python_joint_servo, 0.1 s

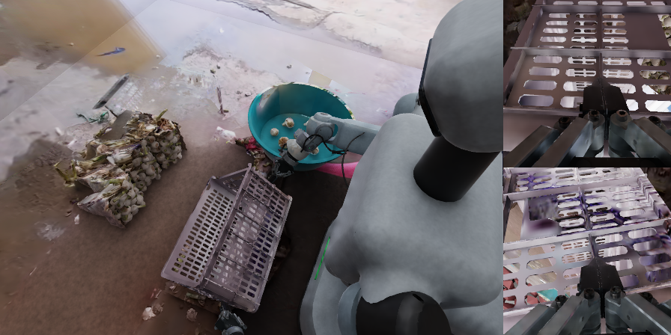R joints -89 63 38 114 150 -22 60, 326 -160 237, 37 64 -67, -83 -9 -54, 0. L joints 118 -51 -50 -118 -151 17 -31, 279 271 238, 57 -46 -68, 79 8 61, 0. Camera 168 295 1145, 23 -47 -85, -90 -44 0
right.servo_j([-1.557, 1.099, 0.665, 1.984, 2.609, -0.381, 1.052])
right.gripper.move(0.000)
left.servo_j([2.051, -0.882, -0.872, -2.061, -2.633, 0.300, -0.539])
left.gripper.move(0.000)

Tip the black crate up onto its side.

right.servo_j([-1.471, 1.110, 0.628, 1.947, 2.614, -0.411, 1.036])
left.servo_j([1.933, -0.863, -0.849, -2.049, -2.680, 0.289, -0.606])
